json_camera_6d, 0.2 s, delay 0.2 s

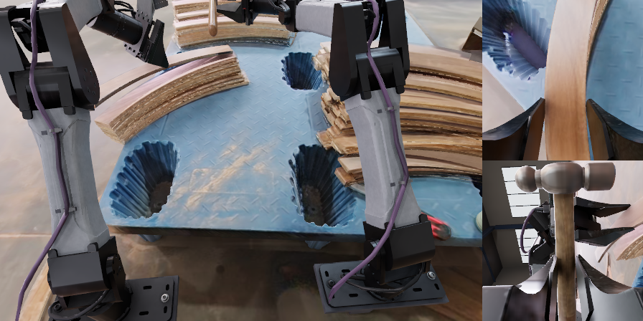R -58 -373 655, -95 -22 24, 4 67 75, 20. L -217 -271 743, 55 1 83, 70 53 -47, 46. Camera 666, -2 -65 -76
{"right": {"position": [-0.058, -0.373, 0.655], "rotation": [0.322, -0.714, 0.621, 0.038, 0.666, 0.745], "gripper": 0.020}, "left": {"position": [-0.217, -0.271, 0.743], "rotation": [0.447, -0.848, -0.285, 0.702, 0.531, -0.475], "gripper": 0.046}}

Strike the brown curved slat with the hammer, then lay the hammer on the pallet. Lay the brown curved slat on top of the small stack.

{"right": {"position": [-0.055, -0.321, 0.631], "rotation": [0.175, -0.848, 0.501, 0.200, 0.529, 0.825], "gripper": 0.000}, "left": {"position": [-0.211, -0.271, 0.745], "rotation": [0.418, -0.841, -0.344, 0.685, 0.541, -0.489], "gripper": 0.000}}
